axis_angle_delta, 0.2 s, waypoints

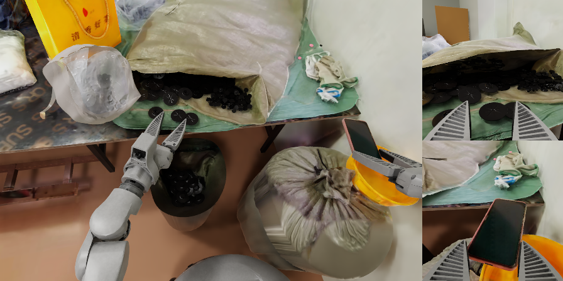R 543 -360 102, 75 4 -66, 3 -100 -3, 76. L 722 183 37, 90 -39 -19, -40 -92 0, 63. Camera 340 158 601, 47 -14 -87, -10 -99 10

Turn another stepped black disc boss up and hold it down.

right position: -2.9 -2.8 0.7; rotation: 0.19 0.29 0.94 3.3; gripper: 6.0
left position: 0.0 0.0 0.0; rotation: -0.34 -0.49 -0.80 0.1; gripper: 6.4
